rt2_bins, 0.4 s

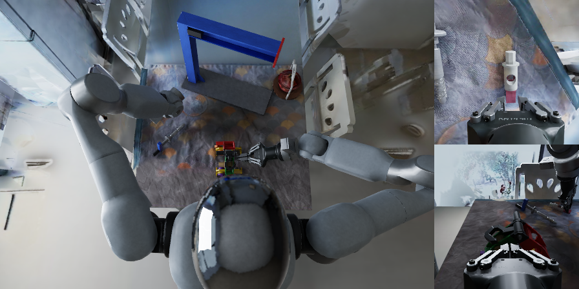R 291 -35 127, -2 87 -50, 100 2 0, 4. L 561 277 22, 38 21 -90, 57 71 40, 24. Camera -8 28 1217, 31 1 -95, 2 -100 -1

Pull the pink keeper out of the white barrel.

0 128 128 128 128 128 128 247 130 128 126 128 128 127 255
